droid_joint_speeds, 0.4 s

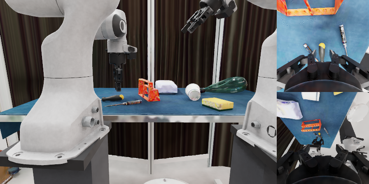R joints 22 -35 -16 -157 39 124 22, 350 -87 308, 2 66 -75, -99 -12 -12, 85. L joints 6 3 -11 -158 2 160 20, 386 211 67, -1 0 -100, -95 -31 1, 44. Camera -413 44 190, 98 9 -18, 9 -100 0

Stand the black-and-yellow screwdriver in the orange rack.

[0.00, 0.00, 0.00, 0.00, 0.00, 0.00, 0.00, 0.00, 0.03, 0.27, 0.06, 0.02, 0.19, 0.25, -0.10, 0.48]
